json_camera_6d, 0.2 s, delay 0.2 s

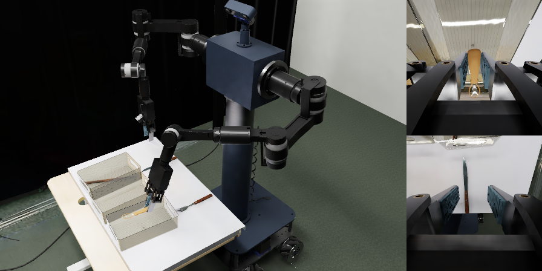R -265 2 1957, -1 83 56, -55 -48 69, 43. L -221 290 1646, -33 88 35, 52 48 -71, 18. Base. Camera 1280, 0 -83 -56
{"right": {"position": [-0.265, 0.002, 1.957], "rotation": [-0.838, 0.302, -0.454, -0.546, -0.476, 0.690], "gripper": 0.043}, "left": {"position": [-0.221, 0.290, 1.646], "rotation": [0.789, 0.049, 0.612, 0.518, 0.481, -0.707], "gripper": 0.018}, "base": [0.000, 0.000, 0.000]}

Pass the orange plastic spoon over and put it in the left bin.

{"right": {"position": [-0.265, 0.002, 1.957], "rotation": [-0.838, 0.302, -0.454, -0.546, -0.476, 0.690], "gripper": 0.045}, "left": {"position": [-0.221, 0.346, 1.683], "rotation": [0.795, 0.035, 0.605, 0.516, 0.485, -0.706], "gripper": 0.000}, "base": [0.000, 0.000, 0.000]}
